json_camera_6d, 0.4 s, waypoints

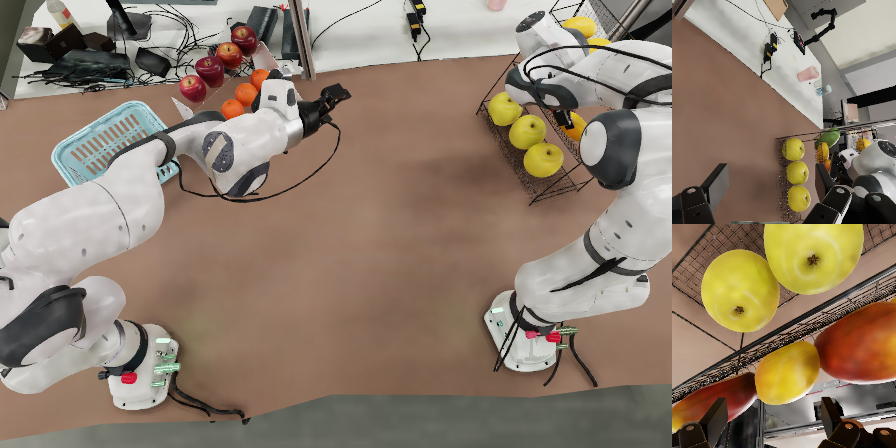R 688 -316 1125, 65 46 60, 32 -89 33, 80. L 3 -270 883, 57 -44 70, 54 -44 -71, 78. Camera 1158, -2 -40 -92
{"right": {"position": [0.688, -0.316, 1.125], "rotation": [-0.685, 0.023, 0.728, 0.322, -0.887, 0.331], "gripper": 0.080}, "left": {"position": [0.003, -0.270, 0.883], "rotation": [-0.620, -0.784, 0.014, 0.543, -0.442, -0.714], "gripper": 0.078}}

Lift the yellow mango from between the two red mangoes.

{"right": {"position": [0.721, -0.301, 1.152], "rotation": [-0.683, 0.022, 0.730, 0.325, -0.886, 0.331], "gripper": 0.079}, "left": {"position": [0.003, -0.271, 0.883], "rotation": [-0.620, -0.785, 0.013, 0.543, -0.441, -0.715], "gripper": 0.078}}
